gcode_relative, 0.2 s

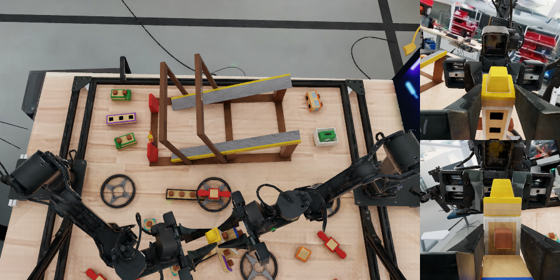R -179 -4 181, -37 93 -4, 90 35 -27, 31. L -182 22 203, 35 -94 1, -89 -33 30, 31. Camera -289 24 1029, 40 0 -92, 2 -100 1

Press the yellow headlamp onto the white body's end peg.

T1 G91 G1 X-0.4 Y0.5 Z3.1 A0.0 B0.0 C0.0 S12.9
T2 G91 G1 X1.2 Y0.8 Z9.7 A0.0 B0.0 C0.0 S12.9
